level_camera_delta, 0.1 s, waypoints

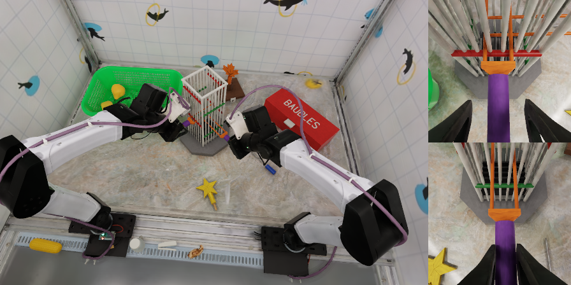R 77 687 424, -42 77 49, 76 0 65, 17. L -96 674 471, 50 76 41, 63 0 -77, 46. Camera 829, 2 85 52, 100 -2 0

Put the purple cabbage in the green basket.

R498536506506502505483 L500500500500499500499
